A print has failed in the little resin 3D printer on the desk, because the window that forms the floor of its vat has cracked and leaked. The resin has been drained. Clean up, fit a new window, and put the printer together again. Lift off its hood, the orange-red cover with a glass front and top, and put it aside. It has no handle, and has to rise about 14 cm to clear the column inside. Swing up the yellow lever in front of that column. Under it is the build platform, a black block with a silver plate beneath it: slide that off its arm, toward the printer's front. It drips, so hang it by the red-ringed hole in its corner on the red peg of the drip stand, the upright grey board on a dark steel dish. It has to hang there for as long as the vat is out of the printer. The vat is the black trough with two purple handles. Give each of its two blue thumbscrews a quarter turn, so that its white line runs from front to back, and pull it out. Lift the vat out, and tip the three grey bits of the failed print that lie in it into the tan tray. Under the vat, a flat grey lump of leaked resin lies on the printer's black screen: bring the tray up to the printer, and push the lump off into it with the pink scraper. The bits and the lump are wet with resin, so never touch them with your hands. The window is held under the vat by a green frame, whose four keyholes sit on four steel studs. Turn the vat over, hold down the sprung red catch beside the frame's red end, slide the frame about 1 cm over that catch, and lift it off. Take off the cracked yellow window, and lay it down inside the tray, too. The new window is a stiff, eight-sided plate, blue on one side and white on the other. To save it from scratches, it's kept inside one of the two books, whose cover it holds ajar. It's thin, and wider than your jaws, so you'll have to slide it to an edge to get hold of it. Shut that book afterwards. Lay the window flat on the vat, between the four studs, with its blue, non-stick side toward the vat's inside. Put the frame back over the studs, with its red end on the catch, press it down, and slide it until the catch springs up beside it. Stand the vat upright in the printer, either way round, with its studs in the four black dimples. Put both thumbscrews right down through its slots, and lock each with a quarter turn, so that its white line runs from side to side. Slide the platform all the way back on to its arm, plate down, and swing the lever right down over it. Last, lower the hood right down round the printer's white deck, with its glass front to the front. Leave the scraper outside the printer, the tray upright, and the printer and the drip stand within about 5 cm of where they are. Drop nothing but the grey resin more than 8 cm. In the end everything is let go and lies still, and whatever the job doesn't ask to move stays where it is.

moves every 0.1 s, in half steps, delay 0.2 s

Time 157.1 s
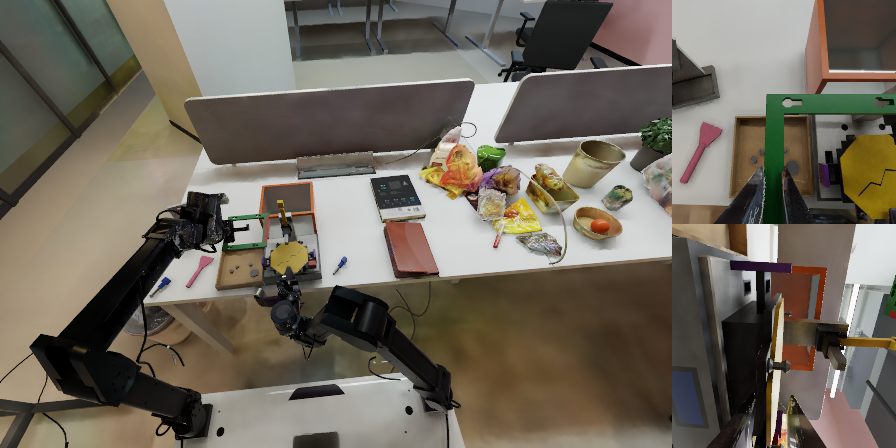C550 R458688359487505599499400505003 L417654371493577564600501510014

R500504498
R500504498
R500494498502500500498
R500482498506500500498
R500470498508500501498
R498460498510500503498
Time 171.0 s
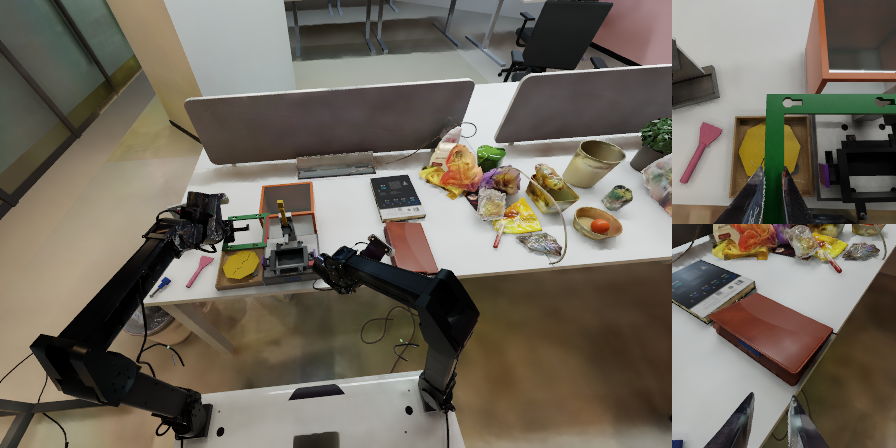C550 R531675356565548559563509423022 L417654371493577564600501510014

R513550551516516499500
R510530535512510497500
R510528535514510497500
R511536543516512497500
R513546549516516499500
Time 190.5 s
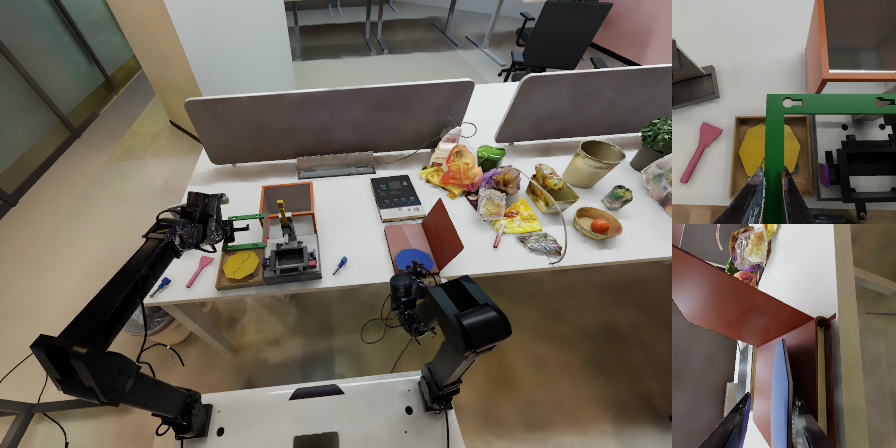C550 R565696362552530580503593463026 L417654371493577564600501510014

R500500500500500500487
hold
hold
R500504498
R494476494
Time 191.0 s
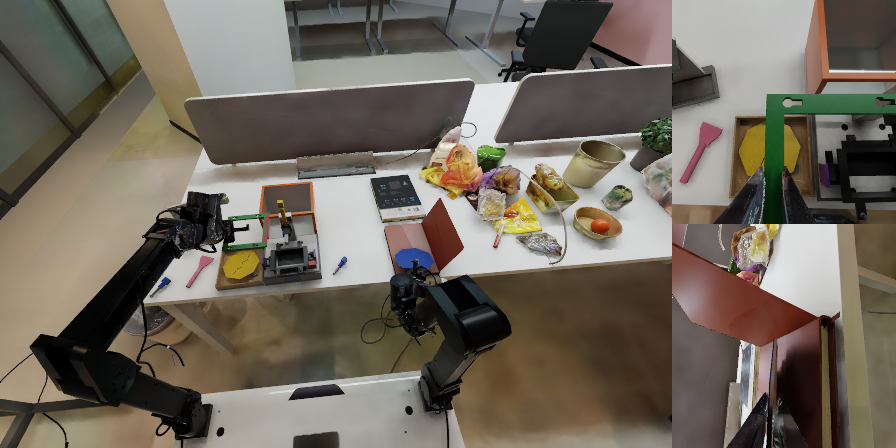C550 R565695362552529580503593464003 L417654371493577564600501510014

R491448487
R480442493495492488498
R474456496488486475498
R470472504484480467498
R469478510486478465498
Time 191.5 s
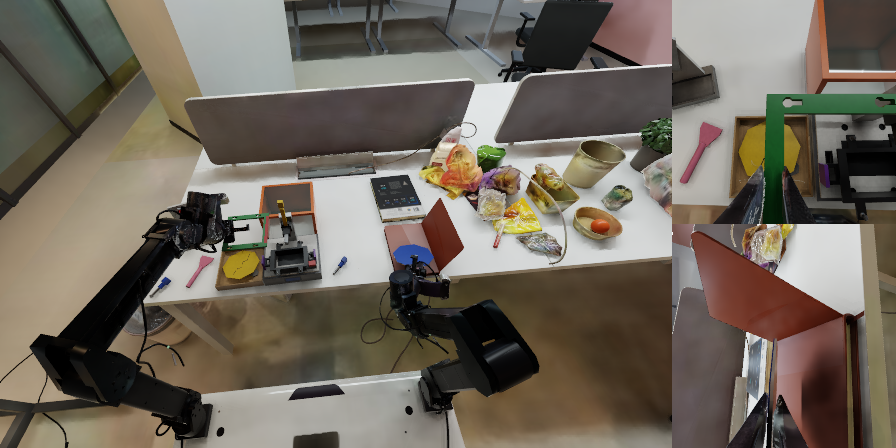C550 R561686361549529582511592461003 L417654371493577564600501510014

R469480512486476465498
R465476514488474467498
R463476516488474467498
R463480514488474465498
R463482512488476465498
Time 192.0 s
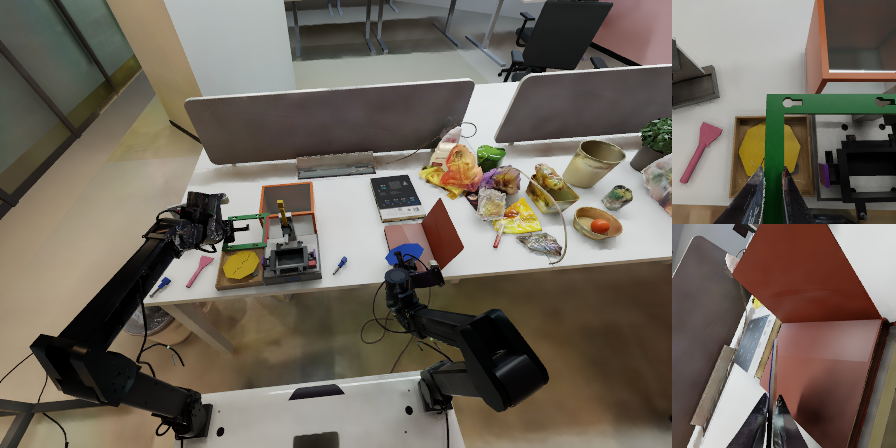C550 R554682363540528587542579456003 L417654371493577564600501510014

R463480510490476465498
R463480510492476465498
R465482508494474466498
R464480506496474466498
R462478505498474466498
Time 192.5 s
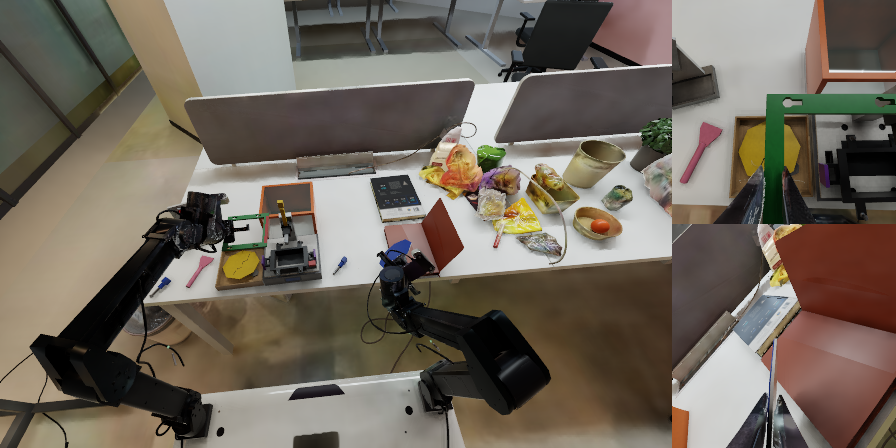C550 R546680365530527591570559459003 L417654371493577564600501510014

R464480506498476466498
R464480506498476466498
R462478503498476466498
R462478503500476466498
R462480501500476464498
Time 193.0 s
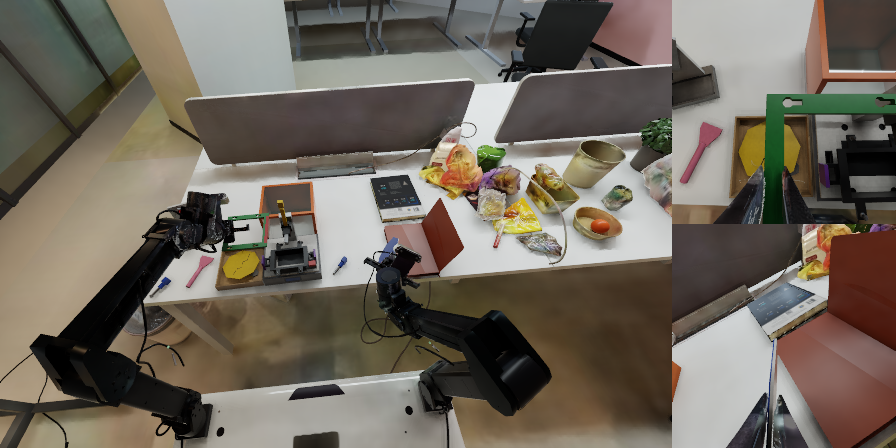C550 R538678365519526595590534473003 L417654371493577564600501510014

R462482501502476464498
R460480501504476464498
R460480501506476464498
R460482499506476464498
R460482497506476466498
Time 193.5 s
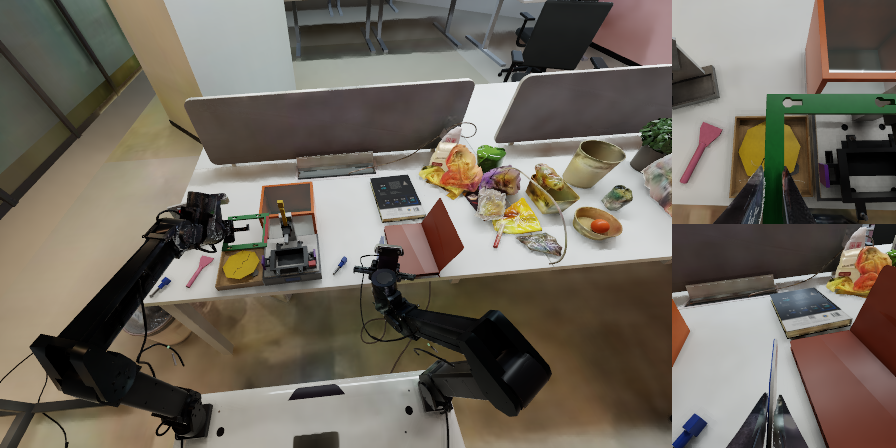C550 R530677365507524597600505491003 L417654371493577564600501510014

R460484495506476466498
R460486495508476464498
R460486495510478465498
R460486495510478465498
R460486493510478467498
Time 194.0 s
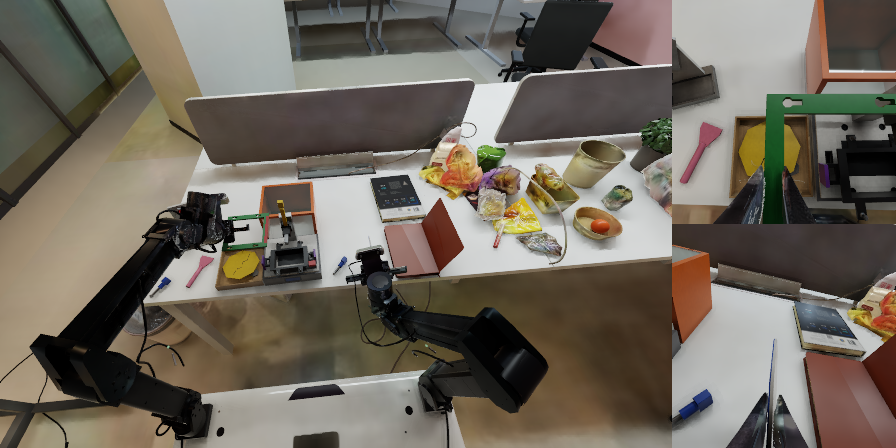C550 R521676363495521598596475510003 L417654371493577564600501510014

R458486493512478467498
R458488493514478467498
R458488493514478465498
R458488491516478467498
R458488491516478467498
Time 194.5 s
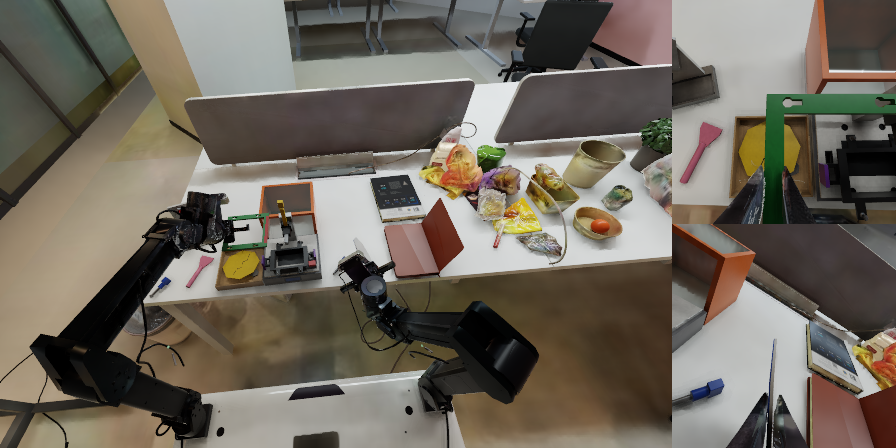C550 R513676361484519597582447524003 L417654371493577564600501510014

R458488491516478467498
R456488491518480467498
R454488491518480467498
R454486493520480469498
R456486493522480469498
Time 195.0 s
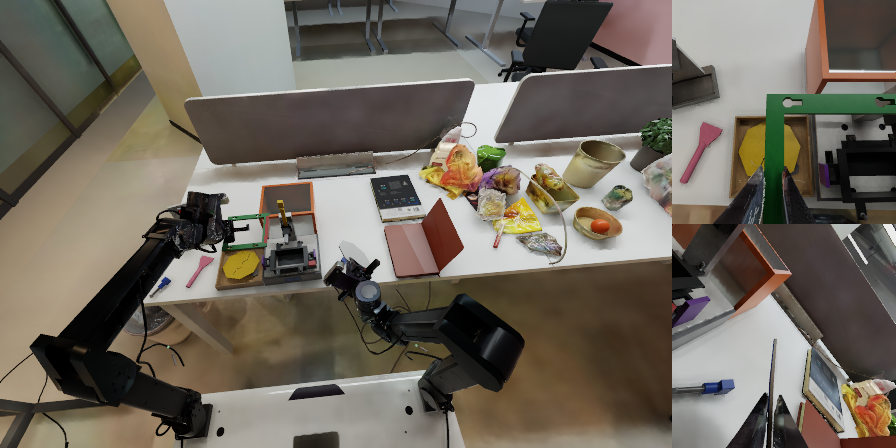C550 R504677359473516595557423530003 L417654371493577564600501510014

R454486491522480469498
R452486491524480470498
R452488491524480472498
R454488491526480472498
R452486493526482472498
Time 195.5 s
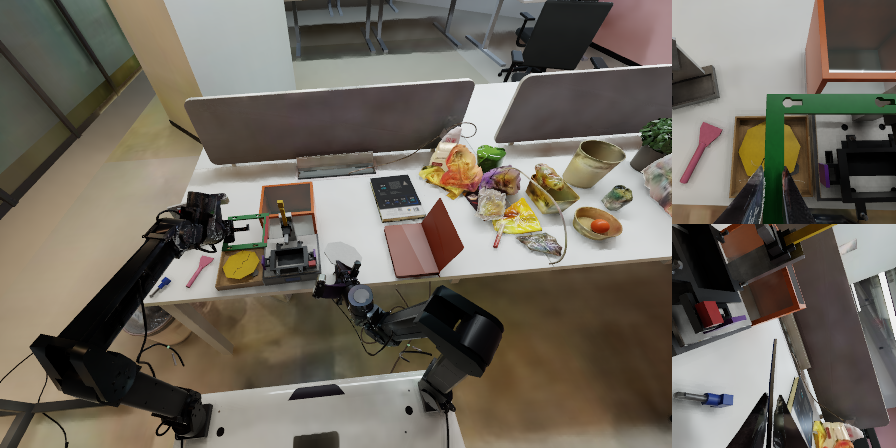C550 R494678357462513592528407525003 L417654371493577564600501510014

R449488491526480472498
R447490488526480472498
R435494488526476478498
R423494485525474486498
R439490488518478493498
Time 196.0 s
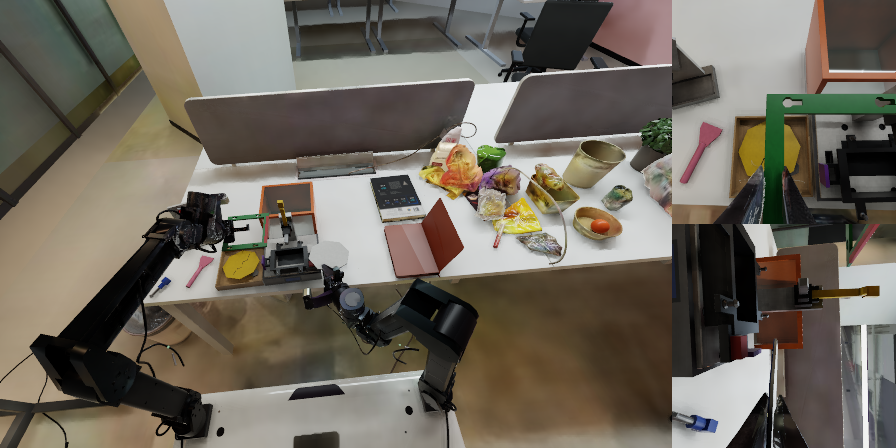C550 R482679355450510586500401511003 L417654371493577564600501510014

R439490488514480501498
R431494489509480509498
R423498485509476511498
R449492489507482511498
R462490503505490508498
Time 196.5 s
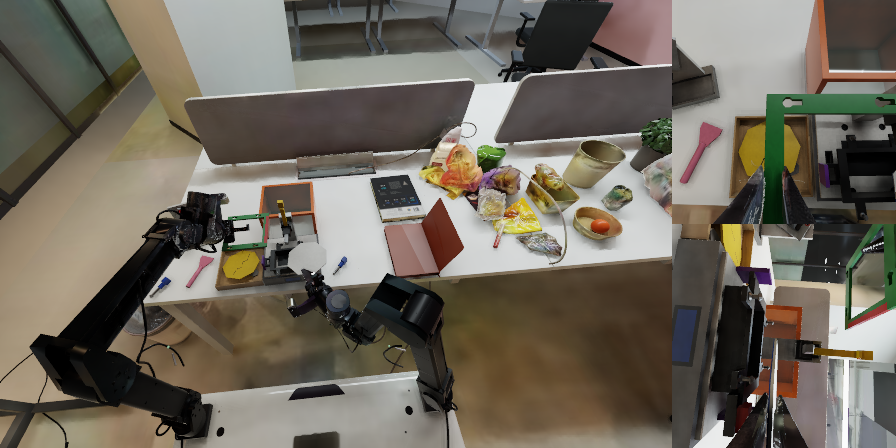C550 R466682352436505577495400503003 L417654371493577564600501510014

R465492516503494508498
R467496518504494506498
R477498513504496506498
R481496511502498504498
R485492511502498506498
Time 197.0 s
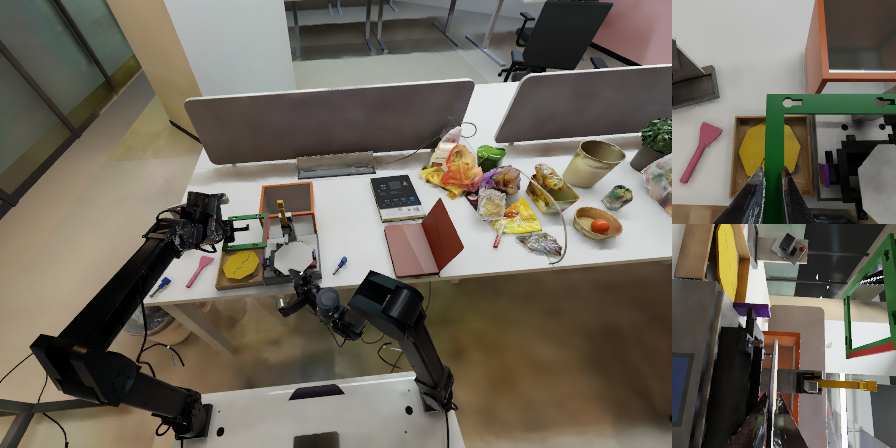C550 R459684355432502573498400501003 L417654371493577564600501510014

R487492511502498506498
R487496511
R487494511
R487496511
R489496507
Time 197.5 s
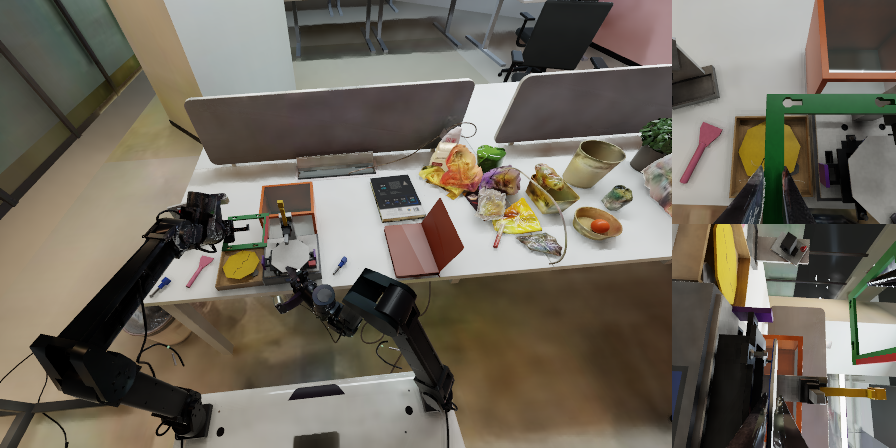C550 R456685358432501573498400500003 L417654371493577564600501510014

R494492504
R496490500
R498490500
R498490500
R498490500
R498490500
R498492500
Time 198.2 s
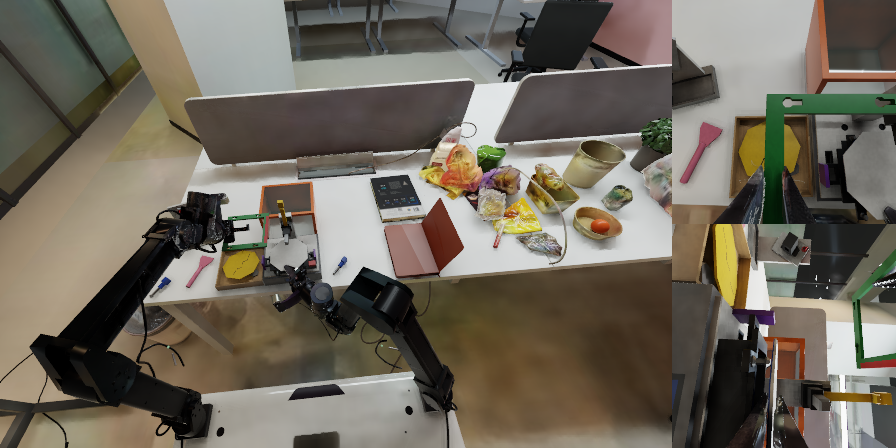C550 R455685359432501573498400501003 L417654371493577564600501510014

R500494500
hold
hold
hold
hold
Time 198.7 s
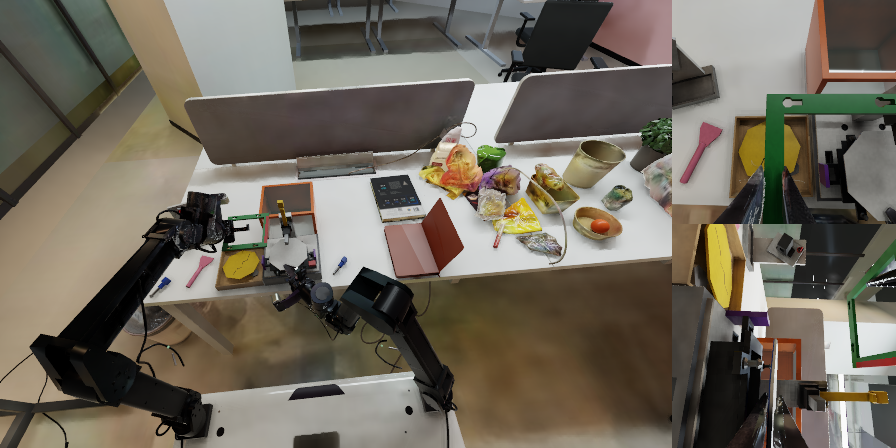C550 R455684359431500573500400500003 L417654371493577564600501510014

R500504494
R499506490
R499508492
R500508496
R502512500
R502514500
R502510500
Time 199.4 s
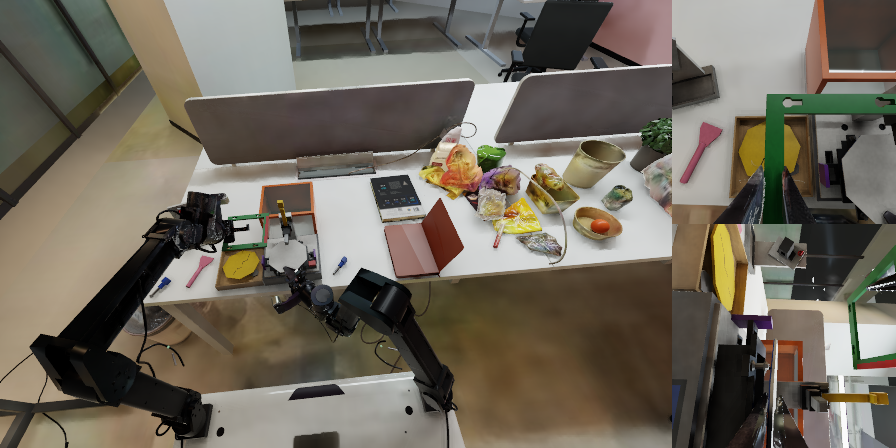C550 R455686358431500572500400500003 L417654371493577564600501510014

R500512500
R500514500
R500512500
hold
hold
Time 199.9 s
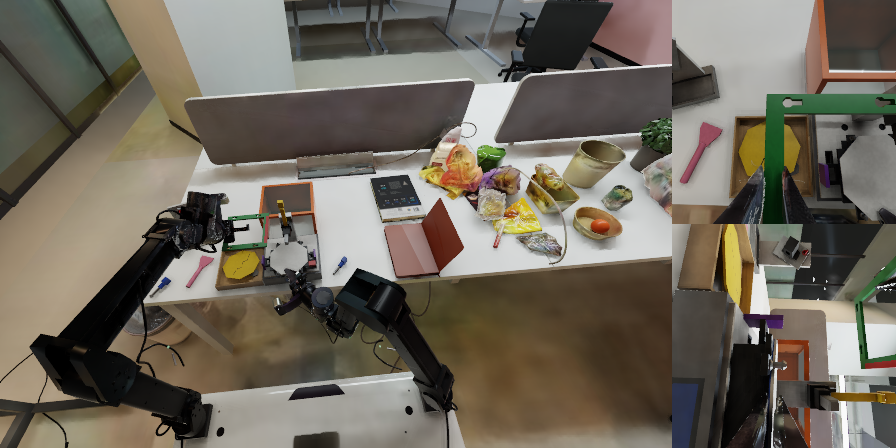C550 R455688358431500572500400500003 L417654371493577564600501510014

hold
hold
R500502502500500498514
R500502500500500498512
R500502500500500498508
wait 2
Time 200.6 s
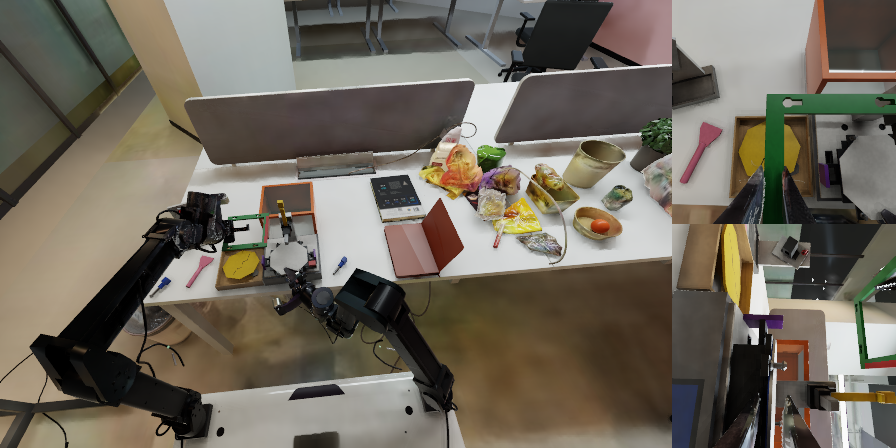C550 R455688358431499572501400500014 L417654371493577564600501510014

hold
R509502491
R519502479
R532496464
R543494455
R541480455490498503500
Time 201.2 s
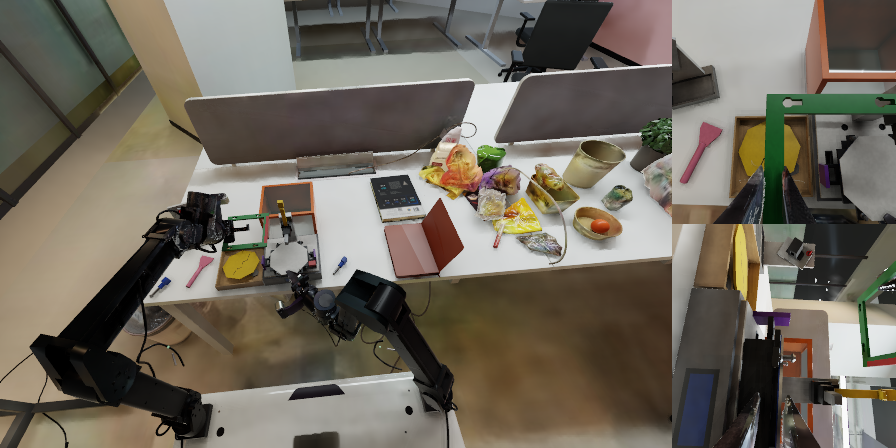C550 R458690354431501572499400500014 L417654371493577564600501510014

R537464460478496505500
R526456472468494506500
R519472479458492503500
R517484487454490501500
R518492495454490499500
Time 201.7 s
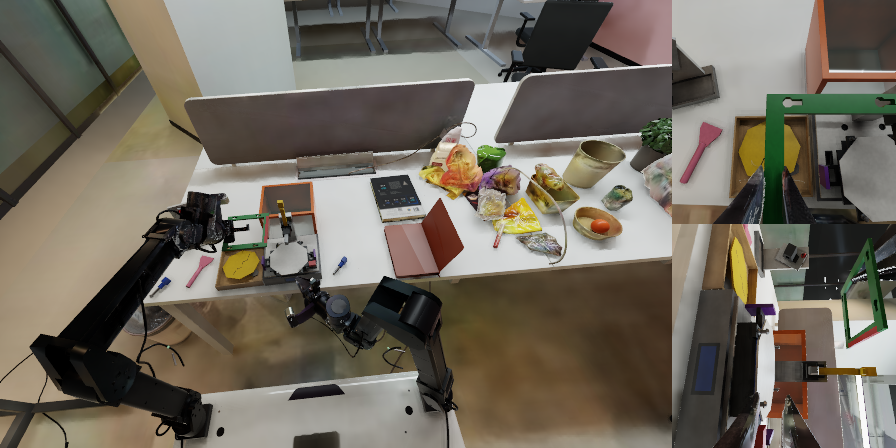C550 R466681346429511569501401517014 L417654371493577564600501510014

R516498501454490499500
R514496505454490501500
R512500505458492501500 L483520485500498500490
R510502505464492502500 L468542470
R508502505468492502500 L462548465500496498490
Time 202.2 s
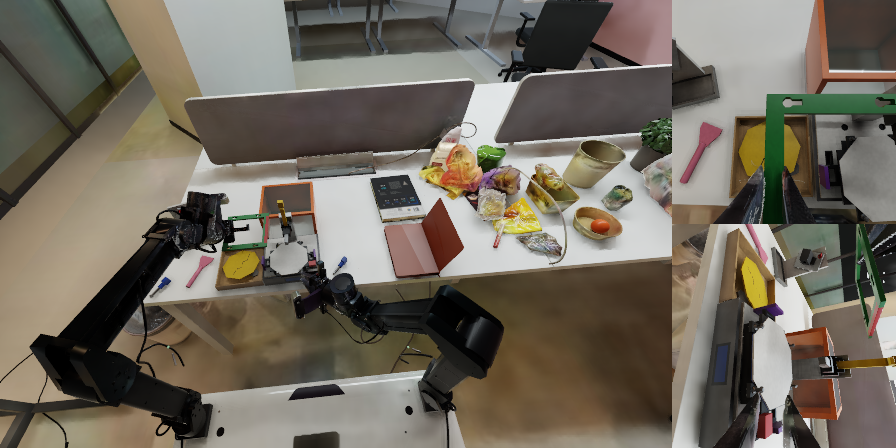C550 R471678347425531558501412548014 L417656370493577564599501510014

R507498509468492502500 L488548473
R509496509468494502500 L510554477
R510496507470494502500 L517554481502500498490
R508496505470492502500 L531546490
R508494507470492502500 L546542497
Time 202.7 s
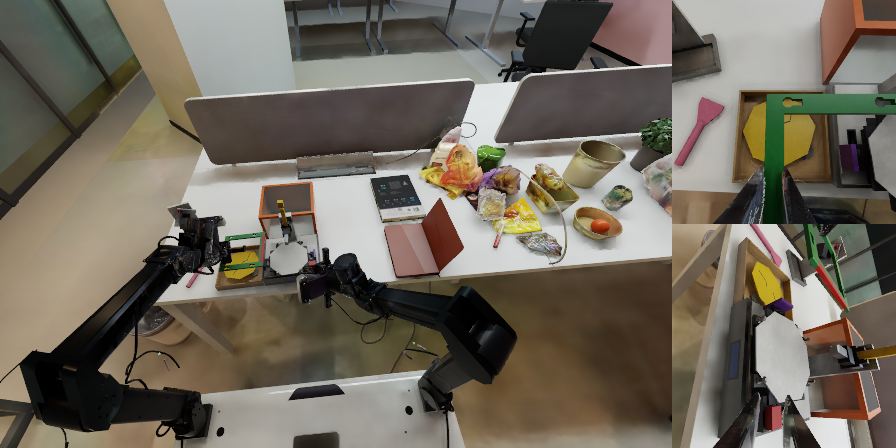C550 R473677350423543547499426567014 L414671362493578562599500511014

R508496507470492502500 L552540499504498496490
R510500507464492502500 L555534510
R511500509460490503500 L563526518
R508500503470492502500 L543512515
R508502505468492502500 L539500521
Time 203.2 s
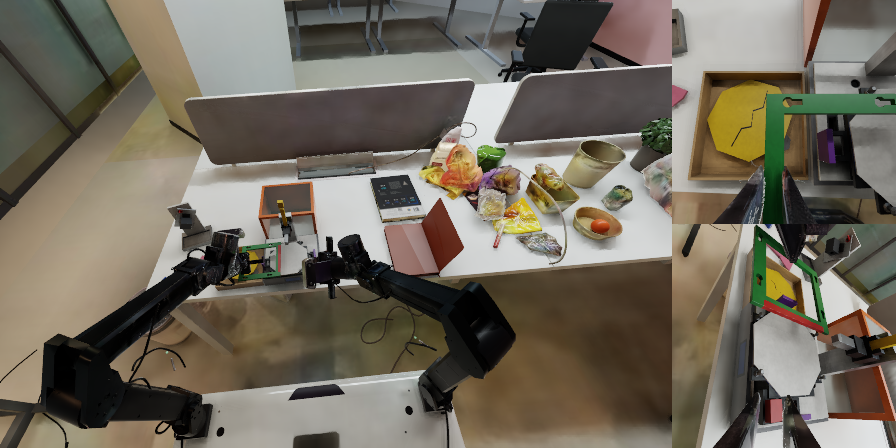C550 R475675354420551532497443582014 L427681361494578562599499511014

R509500511462492503500 L544494529
R515502523456492503500 L560500530
R513506523456490503500 L558502526
R507506509470490502500 L533500516
R507508511472490502500 L521500511
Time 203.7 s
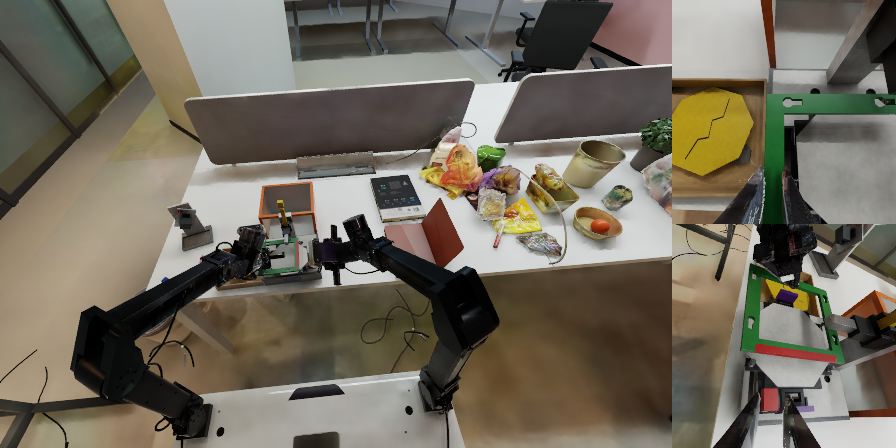C550 R478675361418556515495467594014 L440681367494577563599498511014

R507506520470490504500 L515502511
R509508521470492504500 L517504509
R507508513476494502500 L510506505
R502504506480494505500 L500506502
R502502506484494505500 L498506502
